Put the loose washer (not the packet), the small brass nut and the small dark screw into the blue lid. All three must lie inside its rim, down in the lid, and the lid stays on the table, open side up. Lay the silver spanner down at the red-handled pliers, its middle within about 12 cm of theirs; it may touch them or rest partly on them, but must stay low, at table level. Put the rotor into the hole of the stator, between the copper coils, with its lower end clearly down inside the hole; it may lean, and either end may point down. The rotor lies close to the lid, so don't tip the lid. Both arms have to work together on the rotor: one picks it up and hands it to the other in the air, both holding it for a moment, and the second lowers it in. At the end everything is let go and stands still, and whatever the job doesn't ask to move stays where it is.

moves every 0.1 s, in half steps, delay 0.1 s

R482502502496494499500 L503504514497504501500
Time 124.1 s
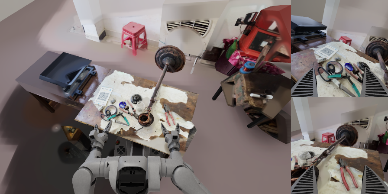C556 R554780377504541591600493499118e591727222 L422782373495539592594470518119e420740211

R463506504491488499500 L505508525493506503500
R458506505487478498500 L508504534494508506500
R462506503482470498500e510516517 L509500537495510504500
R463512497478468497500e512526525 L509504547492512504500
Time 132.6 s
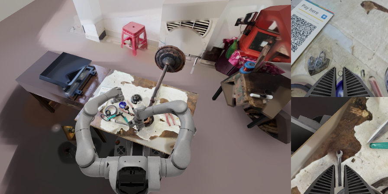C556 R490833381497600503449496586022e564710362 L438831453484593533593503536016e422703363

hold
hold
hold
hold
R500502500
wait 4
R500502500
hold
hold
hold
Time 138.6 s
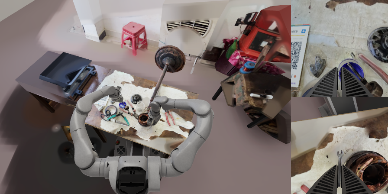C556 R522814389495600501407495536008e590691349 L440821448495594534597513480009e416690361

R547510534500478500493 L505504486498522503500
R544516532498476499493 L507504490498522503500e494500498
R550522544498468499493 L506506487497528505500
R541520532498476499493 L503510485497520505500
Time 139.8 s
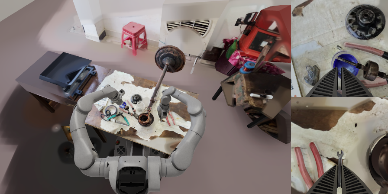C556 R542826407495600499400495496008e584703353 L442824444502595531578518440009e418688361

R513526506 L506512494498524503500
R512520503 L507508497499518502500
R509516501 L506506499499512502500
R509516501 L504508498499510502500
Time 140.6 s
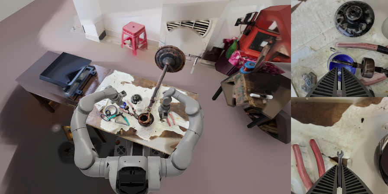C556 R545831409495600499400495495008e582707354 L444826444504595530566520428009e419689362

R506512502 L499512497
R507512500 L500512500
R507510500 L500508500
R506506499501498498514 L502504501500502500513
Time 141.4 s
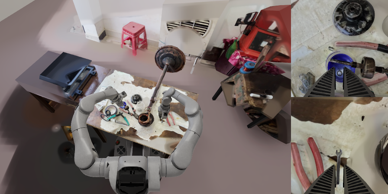C556 R545833410495600499400495495020e582709354 L444828444504595530566520427020e420690362

R505504496 L499504497
L499504497
hold
hold
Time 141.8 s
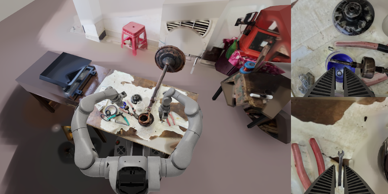C556 R546834409496600498400496494020e582710354 L444828444504595530565520427020e420690362

hold
hold
hold
R499474502 L499480490497508501500
R499450502 L501460481495516504500
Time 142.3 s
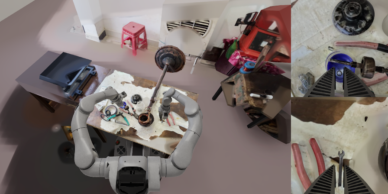C556 R546833409496600498400496494020e582710354 L444828443505596529564519426020e420689362

R492436509501510503500 L513436463494524506500
R493438514499518504500 L523428441491532506500
R497458515498524506500 L531442436492530504500
R498474513498526506500 L532460442494524506500
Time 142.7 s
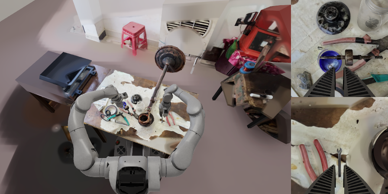C556 R545822411494600498400494502020e583705354 L448818434506597522549517414020e418680359

R501484510498526506500 L531474444494522506500
R499484512498528506500 L532484442494524506500e494480491
R500484514498530506500 L535490441494526506500e496488495
R500484514499526504500 L535494441492524504500
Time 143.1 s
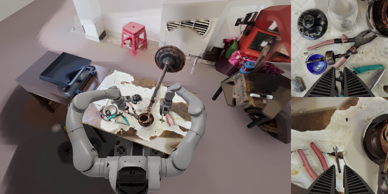C556 R544819413490599497402490520020e585704353 L454814422506598517532514406020e418673357

R500486514499526504500 L536500443492522504500
R497486512498526506500e513508492 L541502443494524506500
R497486512497526508500e511510491 L543504440494524506500
R493488510497526508500 L543506440492526504500
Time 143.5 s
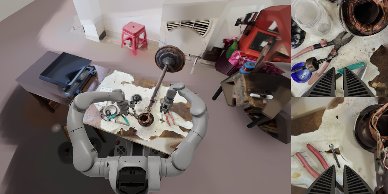C556 R544816416486599499408487537020e588704351 L462815410505599510516509402020e421672357

R495488514497528505500 L544510443493526503500e519504503
R494486513497526505500 L544512445493524503500e518508505
R495484514498526506500 L540520440495518504500
R494482516499528509500 L539524442495516504500
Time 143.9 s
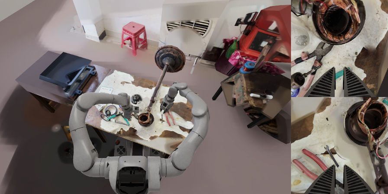C556 R544814418482598500416485553020e589704350 L470817400504600505499505400020e425672358

R494484513497526508500 L537524445495514504500
R494482516497530508500 L534528453499508502500
R491478520497536508500 L531534458
R493474522496540509500 L517524475
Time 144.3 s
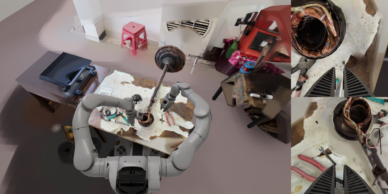C556 R543811421478597502430482569020e592703348 L477822390503600503492503400020e430675359

R493474522496540509500 L507508490
R494476520497538508500
R491476520499538509500
R490474522498540511500
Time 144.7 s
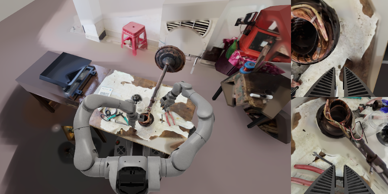C556 R542806426473596507455481587020e595702345 L479824388503600503491503400020e431676360

R494476520496540509500
R493476522496538509500
R493474522498538511500
R493474522499538509500
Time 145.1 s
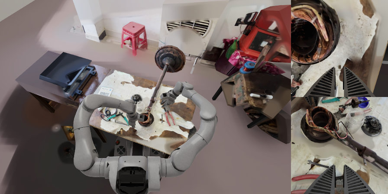C556 R542803430470595512478481596020e597700343 L479824388503600503491503400020e431676360

R494476520497538508500
R493476522496538509500
R494476520496540509500
R495476518496540509500
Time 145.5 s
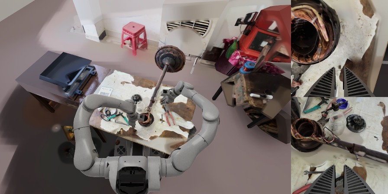C556 R541798435468593519509483598020e599698342 L479824388503600503492503400020e431676360

R495476518497538508500
R497478519497538508500
R495478518496538509500
R496480517496538509500
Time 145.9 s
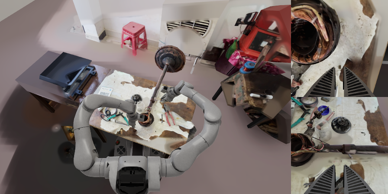C556 R540794439468591525533486593020e599697341 L479824388503600503492503400020e431676360

R498482513496534507500
R498490506497522505500
R497492505498518503500e500510500
R495492504497518505500
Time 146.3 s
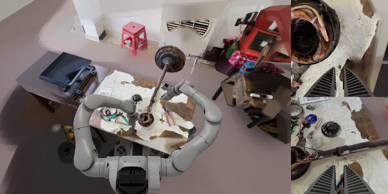C556 R540790442470590530551489585020e599697341 L479824388503600503492503400020e431676360

R499502497495518504500
R500500500496516502500
R497498501498510503500
R496498499498510503500
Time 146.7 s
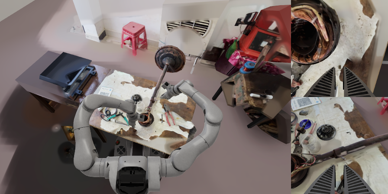C556 R540788443471590532561491579020e599698341 L479824388503600503492503400020e431676360

R496496502498514503500
R496496502498514503500
R497500498496508502500
R499502494
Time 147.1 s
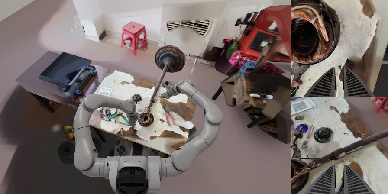C556 R540787445472590534567493574020e599698341 L479824388503600503492503400020e431676360

R498500496
R496500495
R496500495
R497500498
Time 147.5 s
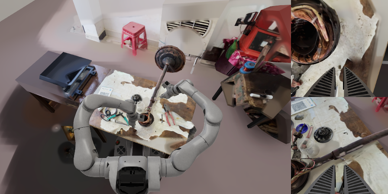C556 R540788444472590534568494573020e598698342 L479824388503600503492503400020e431676360

hold
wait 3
L500510500
L503518499
L503518499
